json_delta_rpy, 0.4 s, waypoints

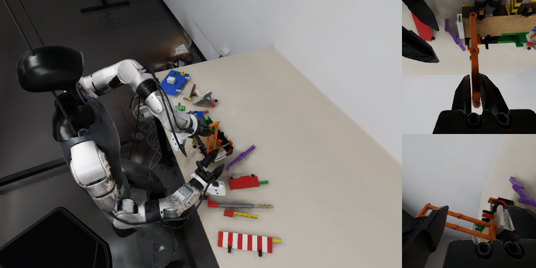R 360 -147 108, 90 42 14, 21 -14 -97, 81. L 347 -83 182, 70 7 -71, -7 100 4, 10. Camera 117 -545 792, 26 58 -77, 92 -40 0

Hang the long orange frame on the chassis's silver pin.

{"right": {"rotation": {"roll": -0.1, "pitch": -0.1, "yaw": 0.0}, "grip": 1.00}, "left": {"position": {"x": 15.4, "y": 0.7, "z": 4.4}, "rotation": {"roll": -1.0, "pitch": -2.1, "yaw": 1.1}, "grip": 0.00}}
